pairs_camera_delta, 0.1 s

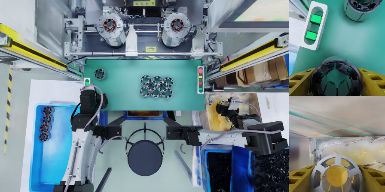R 517 53 991, -5 -56 83, 100 0 6, 60. L -256 11 819, -13 -37 92, 96 -29 2, 59. Camera 1078, 0 -5 -100

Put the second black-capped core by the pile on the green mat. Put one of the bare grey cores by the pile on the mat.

R: position x=-11 y=-15 z=-50 rotation rx=-0.4 ry=+1.9 rz=-1.1 grip=-5 | L: position x=-2 y=-12 z=-20 rotation rx=+3.4 ry=-0.6 rz=-2.0 grip=-5
